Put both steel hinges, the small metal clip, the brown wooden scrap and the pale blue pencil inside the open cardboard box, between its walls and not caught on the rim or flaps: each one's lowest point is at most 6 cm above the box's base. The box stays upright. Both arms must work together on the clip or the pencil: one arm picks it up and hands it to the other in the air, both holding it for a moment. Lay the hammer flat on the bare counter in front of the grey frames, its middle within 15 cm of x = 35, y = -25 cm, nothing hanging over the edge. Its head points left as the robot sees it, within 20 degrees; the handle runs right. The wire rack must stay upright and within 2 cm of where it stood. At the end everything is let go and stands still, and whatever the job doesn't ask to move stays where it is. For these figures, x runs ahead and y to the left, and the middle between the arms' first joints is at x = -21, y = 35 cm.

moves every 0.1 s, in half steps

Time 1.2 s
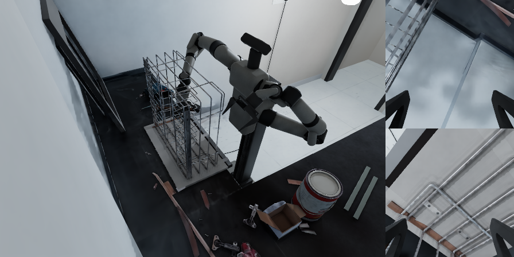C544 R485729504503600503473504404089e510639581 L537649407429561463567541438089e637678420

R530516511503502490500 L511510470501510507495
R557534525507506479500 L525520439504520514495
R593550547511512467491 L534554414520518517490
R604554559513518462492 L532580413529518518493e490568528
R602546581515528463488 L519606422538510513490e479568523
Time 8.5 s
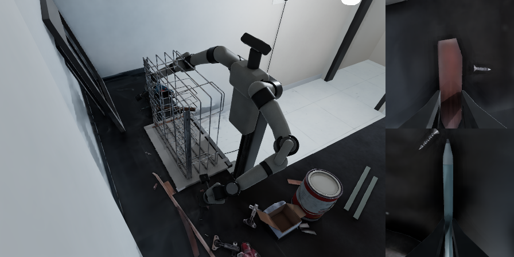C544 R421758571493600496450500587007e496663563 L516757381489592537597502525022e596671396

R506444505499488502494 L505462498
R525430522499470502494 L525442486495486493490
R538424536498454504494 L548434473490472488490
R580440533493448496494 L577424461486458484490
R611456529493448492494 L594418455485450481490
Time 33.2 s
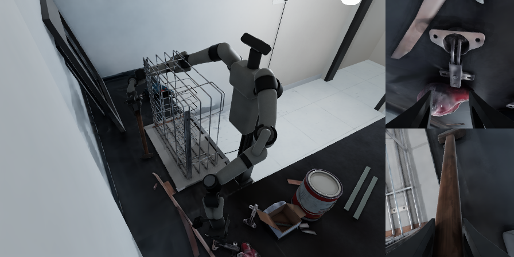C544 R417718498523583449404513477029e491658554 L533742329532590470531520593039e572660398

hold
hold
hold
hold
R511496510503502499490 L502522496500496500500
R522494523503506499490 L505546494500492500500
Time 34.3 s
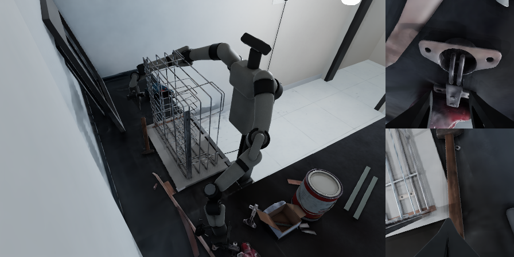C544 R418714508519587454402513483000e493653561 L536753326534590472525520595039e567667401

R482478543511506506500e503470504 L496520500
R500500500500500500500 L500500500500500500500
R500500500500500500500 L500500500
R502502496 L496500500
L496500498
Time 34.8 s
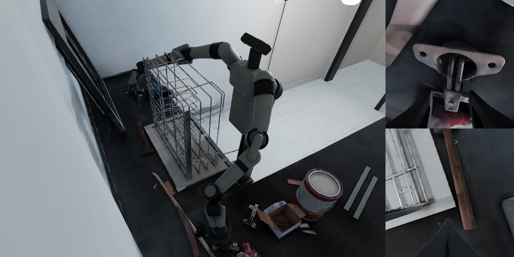C544 R417712511518588456402512484000e494650561 L537755326534590472525520595039e566668402

L496498500
L494498499
L494498499
L494498499
L496498500
L496500500
L496498498
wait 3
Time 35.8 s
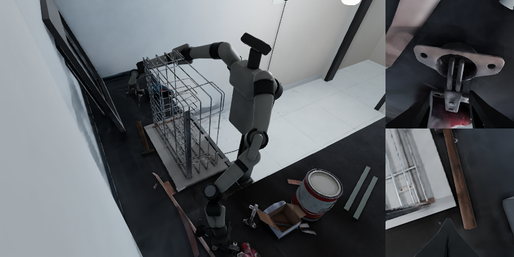C544 R417713511518588456402512484000e494651562 L537755326534590472525520595039e566668402

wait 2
R494514503502498505500e498510499
R479548509509490518500e499532497
R468588517514482530500e499560497
R473618517515476535500e504582497
R485630515515474533500e510588498
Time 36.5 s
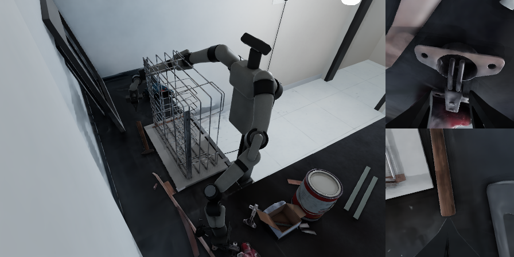C544 R409729517500595468404491473000e494660562 L537754326534590472525520595039e566668402

R497612514512476524500e513578498
R503574508508484515500e510552498
R504532497502492505500e505524498
R498500490
R496490491
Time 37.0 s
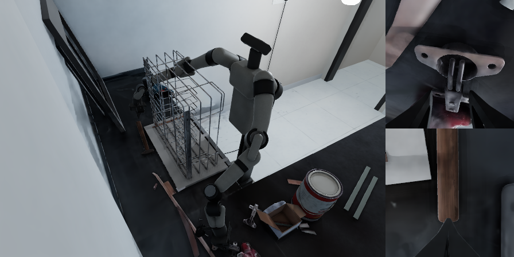C544 R410742519494596472408484463000e496670561 L537754326534590472525520595039e566668402

R498494495
R499496497
R500496496
R500496496
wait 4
R500502491500498500540 L496504503
R501506485500498500540 L493506505500502500500
R500518487500500500537 L494506503
R500530496500500500517 L498506504
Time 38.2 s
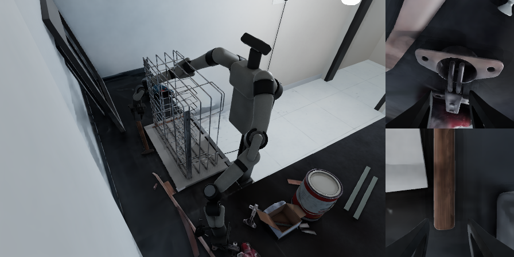C544 R410743516495596472409483461043e495672560 L536755326534590471526521594039e565668402

R498544499500502500505 L498506504500502500460
R496550495 L501504503500500500460
R499546493 L501504503500500500476
R502536492 L503504504500498500483
R499524497 L503504504500500500483
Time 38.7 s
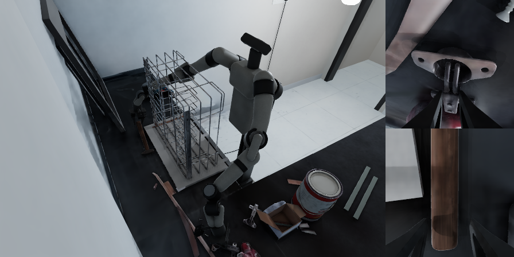C544 R409752515494596472409483461045e495675554 L535755326533590470527521594018e566668402

R497522501 L503504504500500500483
R497518501 L497476505504500505490
R501518498 L496446507509500509490
R500510500 L509408505516500525490
R498508504 L524376497518498539490
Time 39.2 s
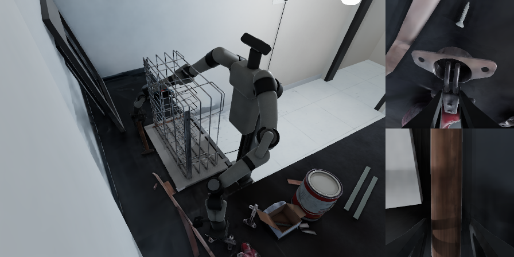C544 R409755514495596471409483461045e494677552 L532746333520596482527513595018e578660398

R497506505500502500460 L583380487511488535490
R500506504500500500460 L627402486506482528490
R499500502499500502469 L645430500502474522490
R499500502499502502470 L647444509500468518490
R499502502500502500470 L642450518494460520490
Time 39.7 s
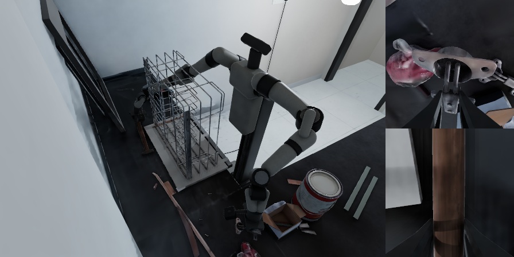C544 R409756514494596471409483462031e494677552 L560727335497599488503512599018e608634398

L641456524491452522490
R499482506500498500490 L625468529489448521490
R495462513 L603470527486446522490
R495438509496496498490 L576482527487452520490
R496424500494494499490 L561492525489460517490
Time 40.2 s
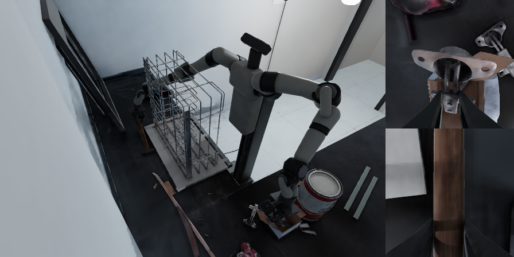C544 R410749516496595470410484460031e495674555 L587724344488597478458515589018e622618410

R496416491493494501490 L543492516491468513490
R498418487493494501490 L534492513493474510490
R500422487492492503490 L514490503495486506490
R501424485491492504490 L499490497496496503490
R502426483490490506490 L495492497
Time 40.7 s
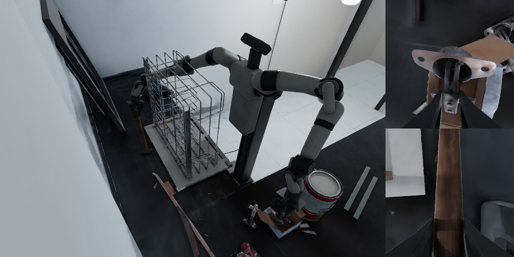C544 R410732512497592462413479456031e495668562 L594724346487595473444516581018e624615413

R503428481490488506490 L496494498
R504438484492490507490 L496494498
R501446485494492508490 L496494498
R498466490495494504490 L496494498
R496482495 L498496499
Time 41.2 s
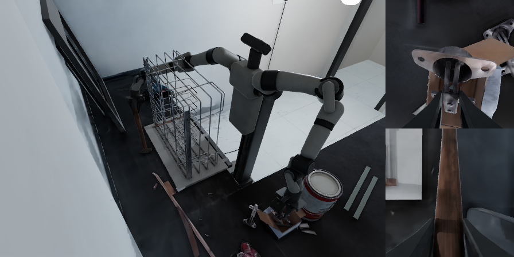C544 R411722509496590457417473451031e496665565 L593724346486595472444516581018e624615413

R496488498
R496490500
R496490498
R498490499
R499494497
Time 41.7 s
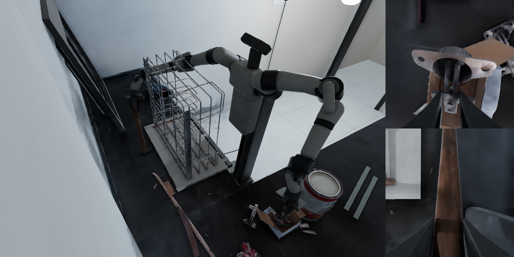C544 R411721509496590457417473451031e496664565 L593724346486595472444516581018e624615413

hold
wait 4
R498492512504504502490 L511524506
R496484525507508504490 L519546510
R487482534509504505490 L528564515
R479488539507500504490 L526568516
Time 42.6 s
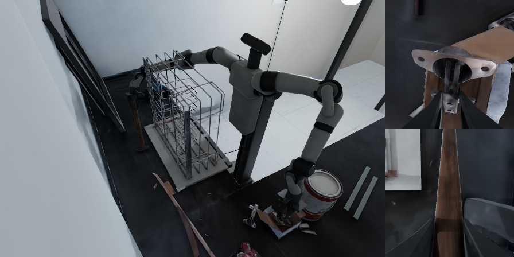C544 R410718512493591460416473452031e497662567 L596729347486595471443516581018e624617412

R473492538507498504490 L519558512
R473492533505496503490 L517550511
R479492532505496503490 L514538507
R482492534506500501490 L513534509
R483490536507502504490 L509522505502500501514
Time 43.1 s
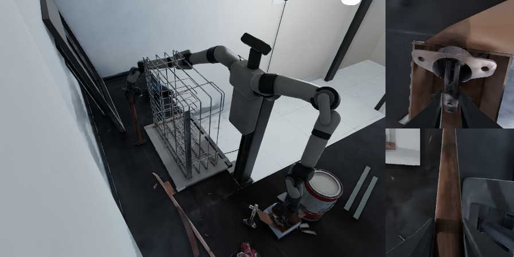C544 R403714523491593465418473450031e494660564 L600740349486595471444516581018e621622409

R484490539507504504490 L505512503502500501514
R489494542505506503490 L504506502500500500512
R491494547505508503490 L503506504
R494494546505508503490 L504480509
R495498545504508500490 L505450512
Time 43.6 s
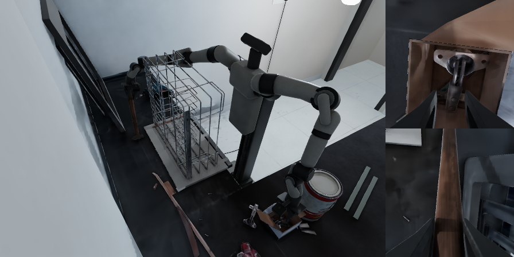C544 R400712532487594470416473452031e495658565 L600739351486595472443515581030e622621409

R493504510503506499490 L507434508
R491506475 L508436502
R494504472 L503464504
R500508482 L500486500
R504510497
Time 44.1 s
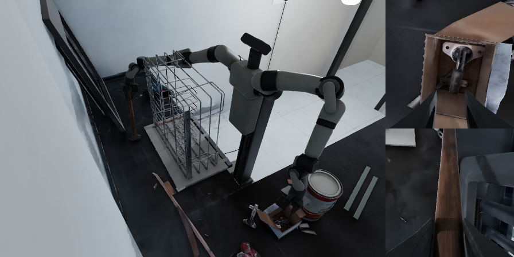C544 R399711530486594470416473454031e494658564 L601729351486595471443516580030e625615415

R504506502
R504506502
R503508504
R501506503
R502504501
hold
R502504501
R502504501
R502504501
R502504501
R502504501
R502504501
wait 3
R526504511502520501490
R552508521503540504490
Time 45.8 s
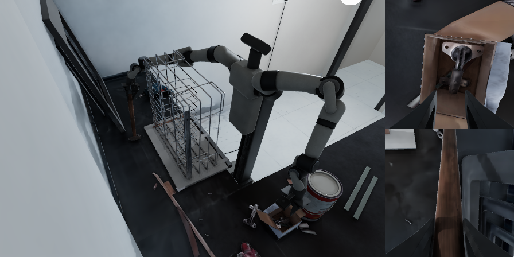C544 R400711529485595471413474459031e496657567 L601729352486595471443516581030e625615415

R556510536503536504490
R542508545503530499490
R514504546503516499490
R493498544504502502490
R478496550504494502490
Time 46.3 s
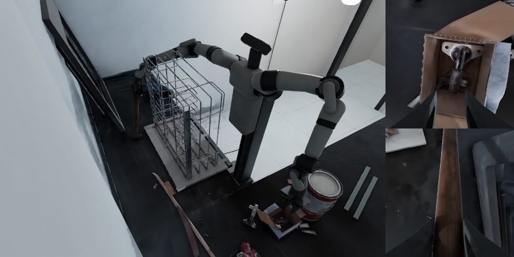C544 R408713537480595475407474474031e504649579 L601729352486595471443516581030e625615415

R474494563504494502490
R488490561504502502490
R502490556504510502490
R526488545503524504490
R539486541502536505490
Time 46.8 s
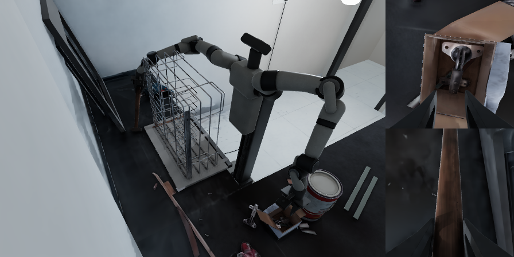C544 R410713551478596481405475484031e507644582 L601729352486595471443516581030e625615415

R548486534503534504490
R544486537503534504490
R536490530503528504490
R527486521503522504490
R495486497500512504490
